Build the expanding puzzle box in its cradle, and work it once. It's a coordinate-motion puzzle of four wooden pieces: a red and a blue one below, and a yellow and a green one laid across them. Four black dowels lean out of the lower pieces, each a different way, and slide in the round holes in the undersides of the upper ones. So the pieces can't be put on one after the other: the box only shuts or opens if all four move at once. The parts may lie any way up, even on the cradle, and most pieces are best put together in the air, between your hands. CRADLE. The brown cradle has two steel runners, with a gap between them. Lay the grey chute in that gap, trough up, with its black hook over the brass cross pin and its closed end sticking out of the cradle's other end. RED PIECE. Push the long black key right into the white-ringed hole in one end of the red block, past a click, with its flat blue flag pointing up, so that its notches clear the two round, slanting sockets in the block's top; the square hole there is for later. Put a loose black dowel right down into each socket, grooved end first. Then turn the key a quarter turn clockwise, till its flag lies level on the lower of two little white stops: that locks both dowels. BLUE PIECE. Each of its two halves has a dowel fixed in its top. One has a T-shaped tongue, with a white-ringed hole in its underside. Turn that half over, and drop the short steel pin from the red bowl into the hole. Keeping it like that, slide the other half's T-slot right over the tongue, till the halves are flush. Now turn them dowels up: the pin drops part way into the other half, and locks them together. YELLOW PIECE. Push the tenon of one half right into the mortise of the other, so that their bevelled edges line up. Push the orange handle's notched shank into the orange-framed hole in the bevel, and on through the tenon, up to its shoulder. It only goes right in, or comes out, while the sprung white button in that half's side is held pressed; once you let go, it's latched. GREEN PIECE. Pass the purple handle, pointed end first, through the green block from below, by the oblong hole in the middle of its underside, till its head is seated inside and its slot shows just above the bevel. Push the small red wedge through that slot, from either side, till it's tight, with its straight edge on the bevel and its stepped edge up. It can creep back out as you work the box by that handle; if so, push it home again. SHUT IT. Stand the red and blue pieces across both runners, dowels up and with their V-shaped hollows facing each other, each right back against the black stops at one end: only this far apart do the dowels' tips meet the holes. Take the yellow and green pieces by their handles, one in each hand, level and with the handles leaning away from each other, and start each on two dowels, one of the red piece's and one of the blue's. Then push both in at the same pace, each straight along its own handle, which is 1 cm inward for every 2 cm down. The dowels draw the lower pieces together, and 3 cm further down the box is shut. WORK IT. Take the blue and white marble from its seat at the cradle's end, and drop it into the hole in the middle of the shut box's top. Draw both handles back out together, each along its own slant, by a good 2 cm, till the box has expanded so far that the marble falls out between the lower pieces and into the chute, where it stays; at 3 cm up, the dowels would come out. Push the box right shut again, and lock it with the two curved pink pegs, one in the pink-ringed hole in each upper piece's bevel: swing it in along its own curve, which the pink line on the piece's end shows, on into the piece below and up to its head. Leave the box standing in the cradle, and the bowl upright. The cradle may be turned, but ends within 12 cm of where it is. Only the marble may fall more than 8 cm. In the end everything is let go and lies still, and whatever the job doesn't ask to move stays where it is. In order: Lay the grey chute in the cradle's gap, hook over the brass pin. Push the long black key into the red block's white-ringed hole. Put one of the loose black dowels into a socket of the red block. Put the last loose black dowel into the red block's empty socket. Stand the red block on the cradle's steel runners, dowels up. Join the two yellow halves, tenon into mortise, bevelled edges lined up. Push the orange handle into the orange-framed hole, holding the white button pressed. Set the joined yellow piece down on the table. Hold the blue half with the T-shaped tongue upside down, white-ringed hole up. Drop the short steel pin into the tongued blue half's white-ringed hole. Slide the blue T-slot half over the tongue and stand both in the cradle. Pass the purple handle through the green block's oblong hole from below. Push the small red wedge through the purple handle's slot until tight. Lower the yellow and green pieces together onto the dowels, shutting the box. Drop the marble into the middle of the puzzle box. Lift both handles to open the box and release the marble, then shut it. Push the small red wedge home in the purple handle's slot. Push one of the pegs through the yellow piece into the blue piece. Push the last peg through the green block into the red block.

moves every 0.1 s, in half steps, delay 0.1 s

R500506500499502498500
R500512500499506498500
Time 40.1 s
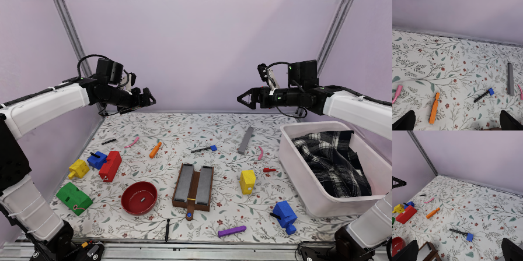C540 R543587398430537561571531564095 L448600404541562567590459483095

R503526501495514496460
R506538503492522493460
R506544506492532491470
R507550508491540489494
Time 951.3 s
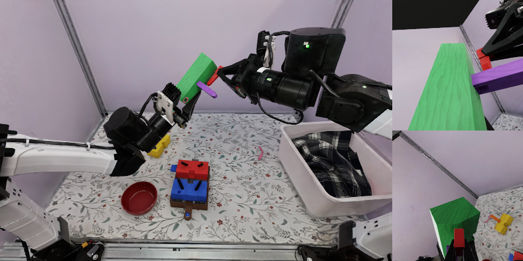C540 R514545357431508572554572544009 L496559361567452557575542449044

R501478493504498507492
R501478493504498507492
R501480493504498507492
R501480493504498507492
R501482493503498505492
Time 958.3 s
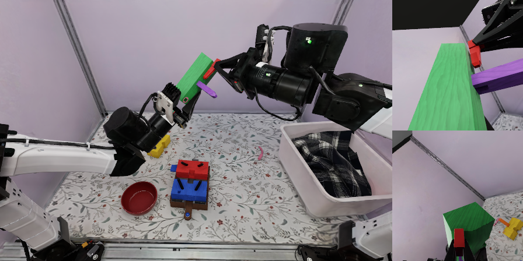C540 R512541357428502570549573548009 L496559361567451557575542449044

R497512502
R497512502
R497512502
R498512501
R498510501
R500504500
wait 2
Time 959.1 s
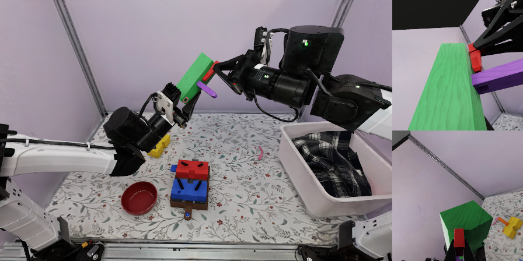C540 R511542357428503570549573547009 L496559361567451557575542449044

R499502498
R498502497499498498492
R496504497497500499492
R496504497
R496506497496502497492
R499504498
hold
R501502497
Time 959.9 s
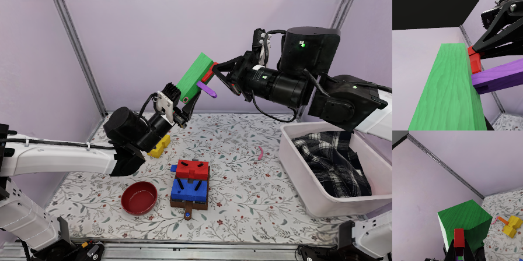C540 R511543357428504570549574547009 L496559361567451557575542449044

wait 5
R501502497
hold
R499498498
hold
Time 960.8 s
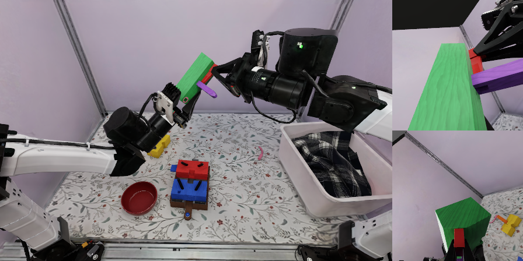C540 R510544357429505570550574546009 L496559361567451557575542449044

R500498500
R500498500
R498500501
R497502499
R495504498
R494506497
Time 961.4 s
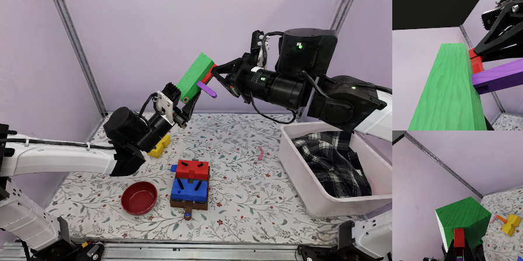C540 R510544357429505570550574546009 L496559361567451557575542449044

R494506497
R495506498
R493508499
R492510498
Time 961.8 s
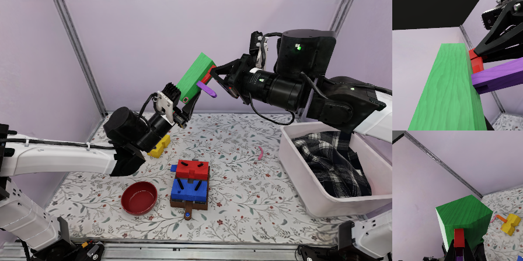C540 R509544356429505570551573545009 L496559361567451557575542449044

R492510498
R492508498
R494506501
R494506501
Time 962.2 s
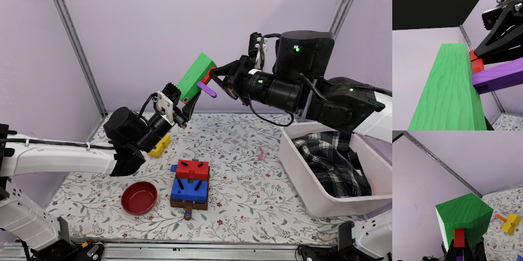C540 R509545356429506570551573545009 L496559361567451556574542448044

R496506500
R496504500
R496504500
R496504500
R496504500
R496504500
R496504500
R496504500
R496502500
hold
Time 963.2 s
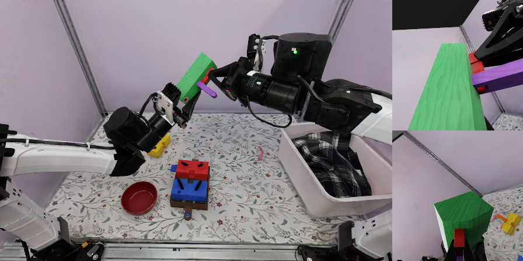C540 R508546356429506570551573545009 L496559361567451557575542449044

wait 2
R497504499499498498492 L499498498
R496510497498498497492 L499496498501500497490
R493514495497496495492 L499496498
R490520494496496493492 L497494499
R486524492495494491492 L497494499
R486528492494494490492 L498492501
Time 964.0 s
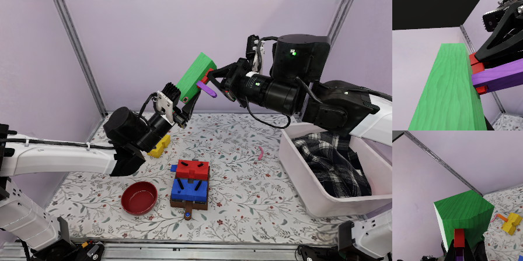C540 R508546355429505570550573546009 L496559361566451557575542449044

R483532491493492488492 L497492499
R481536490493492488492 L496490500
R479540487492490486492 L497490499
R480542488492490486492 L497488499
R477544488490492487492 L497488499
R476546486489492488492 L497490499
R473552485488492486492 L497488499
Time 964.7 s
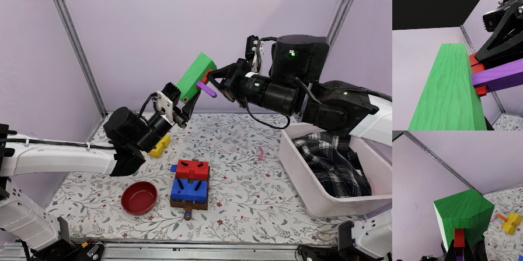C540 R507546355429506570550573545009 L496559361566451557575542449044

R472556483487490484492 L496486497503500496490
R471560482488488482492 L495484498
R469564478488488482492 L495484498
R467570477488486479492 L495482498503500494490
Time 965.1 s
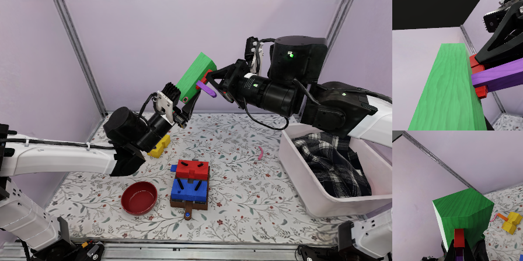C540 R507546355430506571550574544009 L496559361566451557575542449044

R466574476487484477492 L495480498503500494490
R463580475486484476492 L494478497503500494490
R461584471486482476492 L492478498503500494490
R458590471485482474492 L492476498503500494490
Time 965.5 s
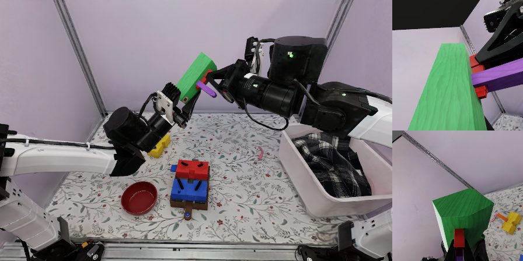C540 R507546355430506571551574544009 L496559361566451557575542449044

R456594470484480472492 L492474498502498492490
R457596469484480472492 L492474498502498492490
R454602466483478470492 L492472498504498491490
R453606465482476469492 L488472500504498491490
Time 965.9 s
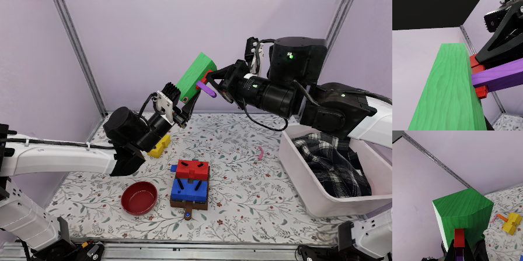C540 R507547355431505572551574544009 L496559361566451557575542449044

R451610461481476467492 L489470497504498491490
R450616459480474465492 L489468497504498491490
R447622459481472462492 L489466497503498489490
R446626457480472461492 L487466498505498488490
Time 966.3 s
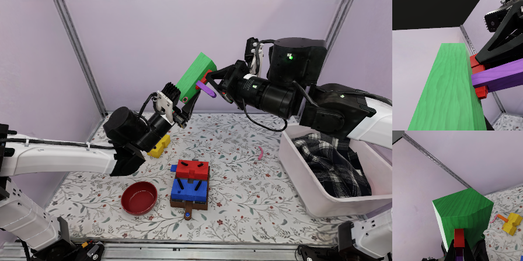C540 R507547355431505572550574544009 L496559361566451557575542449044

R445626455480472461492 L487466498505498488490
R444632453479470459492 L486464496505498488490
R444632453479470459492 L486464496505498488490
R444630453478470460492 L486464496505498488490
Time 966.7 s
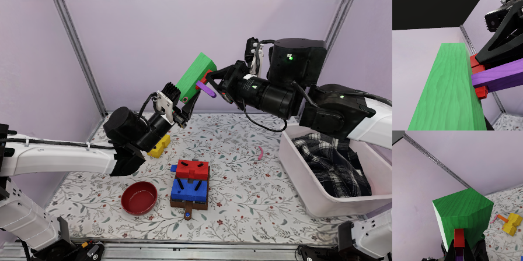C540 R507547355431504572550574544009 L496559361566451557575542449044

R444628453478470460492 L487464498505498488490
R444628453478470460492 L486464496505498488490
R444628453478470460492 L486464496505498488490
R444628453478470460492 L488464495505498488490
R444628453478470460492 L486464496505498488490
R444628453478470460492 L486464496505498488490
R444628453478470460492 L487464498505498488490
R445628455478470460492 L486464496505498488490
R444628453478470460492 L486464496505498488490
R444628453478470460492 L486464496505498488490
R444628453478470460492 L486464496505498488490
R500500500500500500492 L500500500500500500490
hold
R496506497
R495508496
R487520489496494493492 L497496499
R481532483494490490492 L497492499501500497490
R477544479492488486492 L496488500
R473556476490484483492 L495486498502500495490
R469568474488482479492 L495482498502498495490
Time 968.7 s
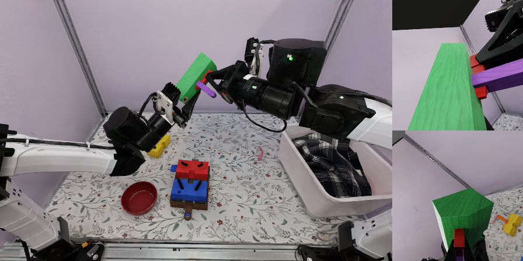C540 R507547355431504572550574544009 L496559361566451557575542449044

R463580470486480476492 L494478497503498494490
R458590466484478472492 L492476498502498492490
R457596464483476470492 L490474499504498491490
R453602462482474469492 L488472500504498491490
R453602462482474469492 L490472499504498491490
R452608460481474467492 L489470497504498491490
R450612459480472465492 L489468497504498491490
R448618456480472463492 L487468498504498491490
R445624455479470462492 L487466498505498488490
R444626453479470462492 L487466498505498488490
R445626455479470462492 L488466495505498488490
R445626455479470462492 L486466496505498488490
R445624455479470462492 L488466495505498488490
R445624455479470462492 L487466498505498488490
R444624453479470462492 L487466498506498490490
R444624453479470462492 L487466498506498490490
R445624455479470462492 L488466495505498488490
R445624455479470462492 L488466495505498488490
R441634448475466459492 L485462497507498487490
R441634448475466459492 L484462500508498489490
R441634448475466459492 L485462497508498489490
R441632448475466459492 L485462497507498487490
R441634448475466459492 L485462497507498487490
R441632448475466459492 L485462497507498487490
R441634448475466459492 L485462497507498487490
R441632448475466459492 L485462497507498487490
R441632448475466459492 L485462497507498487490
R441634448475466459492 L485462497507498487490
R441634448475466459492 L485462497507498487490
R441634448475466459492 L485462497507498487490
R441634448475466459492 L485462497507498487490
R441634448475466459492 L485462497507498487490
R500500500500500500492 L500500500500500500490
hold
R497508499
R495508496
R495508496498496497514
R495508496498496497514
R495508496498496497512
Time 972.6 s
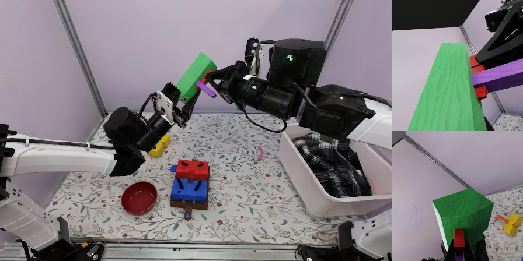C540 R507547355431504572550574544015 L496559361567451557575542449044

R495508496
R495508496
R495508496
R495508496
R496508497
R499506498
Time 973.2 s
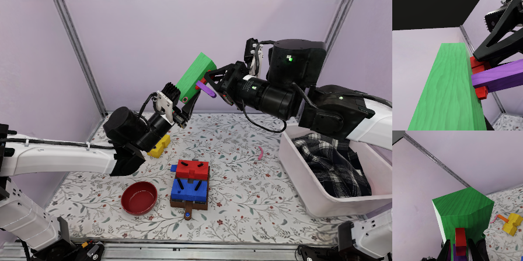C540 R507547355431504572550574544021 L496559361567451557575542449044

R500504500
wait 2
R503502494
R507502487
R519496476
R531490469
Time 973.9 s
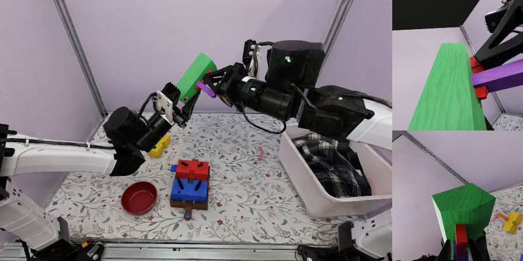C540 R506548354429506571550574544021 L496559361567451557575542449044

R545472466 L501506497498502501490
R556450464503504501500 L503512494495504503490
R551446469508504493500 L505528488488508507490
R543444471511502487500 L507546487481510511490
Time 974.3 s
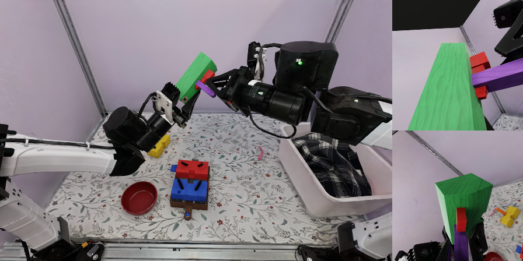C540 R508548348428508569551573545021 L496558361567451556575542449044

R535460476517500477500 L510576485470516519490
R532482480523500467500 L517596481461520524490
R526510481527498458537 L521614477455526530490
R523524480530498451537 L525624475451528532490
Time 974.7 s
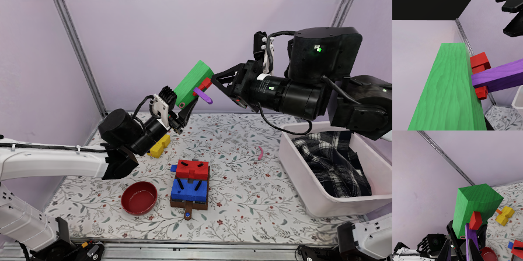C540 R510544345427511567555567549021 L495563359570458558571541443044

R525526479532496450523 L525630475449528531490
R526528481533496449500 L521632477447528532490
R527534483532496447500 L520634475447528532490
R528538484532496447500 L518634471447528532490
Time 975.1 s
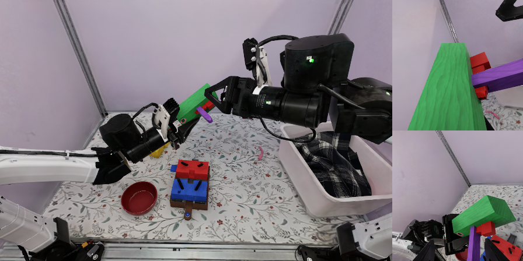C540 R509550341427521565566547559057 L496576356580478555559536428044

R525544484532496446500 L516630468447528532490
R526548485533496445500 L514630467447528532490
R526546485533496445500 L509628467448526529490
R525548488533496445500 L505628468448526529490
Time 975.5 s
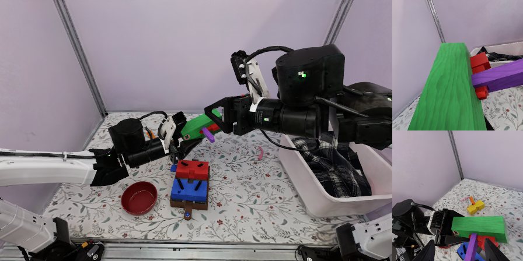C540 R509558336429531564570519568057 L499593351589504545543524413044

R525546488533498445500 L504626470448524529490
R523550492533498445500 L506626469449526531490
R521554493532498443500 L508620473452522529490
R519558494534498442500 L506612474457520526490
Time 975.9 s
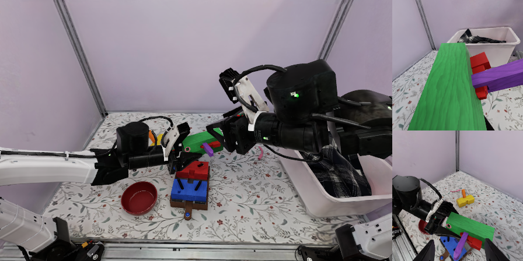C540 R510564332434539564567494574057 L499606347592522533531509405044

R518560495533498440500 L504584479466516521490
R519558494533498440500 L503558485476512514490
R520556495534498442500 L504538491483508510490
R521554497534498442500 L504526495487506505490
